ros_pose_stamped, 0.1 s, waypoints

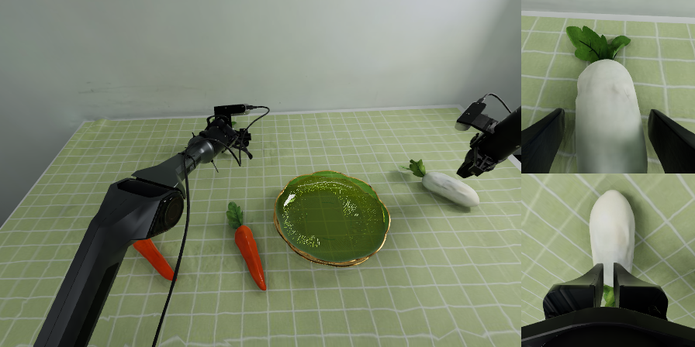R 427 -440 93, 21 8 -97, -69 72 -9, 9. L 657 132 25, 75 6 -65, 7 -100 -1, 74. Camera -2 16 535, 70 2 -71, -1 -100 -4
right_pose: {position: {x: 0.4273, y: -0.4403, z: 0.0925}, orientation: {x: -0.373, y: 0.921, z: -0.004, w: 0.113}}
right_gripper: {position: 0.0089}
left_pose: {position: {x: 0.6572, y: 0.1320, z: 0.0246}, orientation: {x: -0.909, y: -0.031, z: -0.416, w: 0.020}}
left_gripper: {position: 0.0742}

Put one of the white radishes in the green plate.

right_pose: {position: {x: 0.4280, y: -0.4417, z: 0.0990}, orientation: {x: -0.372, y: 0.921, z: -0.011, w: 0.118}}
right_gripper: {position: 0.0090}
left_pose: {position: {x: 0.6571, y: 0.1317, z: 0.0245}, orientation: {x: -0.909, y: -0.033, z: -0.416, w: 0.019}}
left_gripper: {position: 0.0751}
